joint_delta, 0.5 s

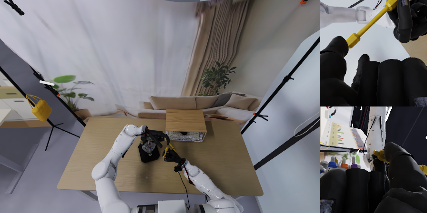R joints -82 -58 48 -88 38 -43 19, 365 -3 278, -33 68 66, -89 -45 2, 13, tips 6 -133 204, 13 -148 193, -20 -127 106, -7 -125 94, 13 -116 90. L joints 27 -60 -28 -64 -49 -29 -67, 407 -1 379, -91 -42 0, 41 -89 -20, 34, tips -20 131 208, -2 171 203, -19 130 105, -5 128 94, 12 123 87. Camera -52 61 1270, 67 -4 -74, -5 -100 1

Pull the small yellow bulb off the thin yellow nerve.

R500500500500500500500487t499501500i500500500 L514495510464491521500498t500500500i500500500
